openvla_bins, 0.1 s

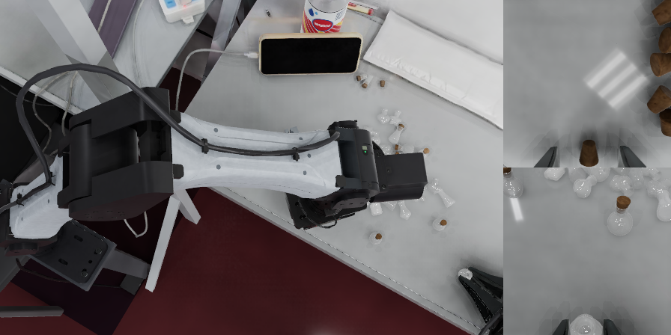R 324 165 761, -59 -54 60, 76 -62 18, 16. L 99 62 790, -2 26 97, 96 -27 9, 29. Camera 795, 0 -26 -96

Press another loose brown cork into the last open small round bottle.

128 128 128 128 128 128 27 128 127 124 128 128 128 79
